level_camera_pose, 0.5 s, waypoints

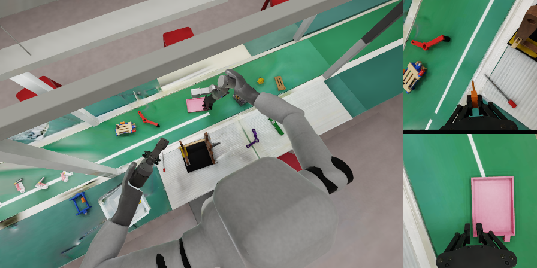R 19 962 462, -42 90 -8, -16 1 99, 13. L -241 897 167, -6 87 49, 81 32 -48, 10. Camera 1014, 0 96 29, 100 0 0
R505741366458590492484501599013 L440724292494587549581532452010

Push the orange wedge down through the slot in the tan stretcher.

R505741366458590492484501599012 L460720300509598520545514412000
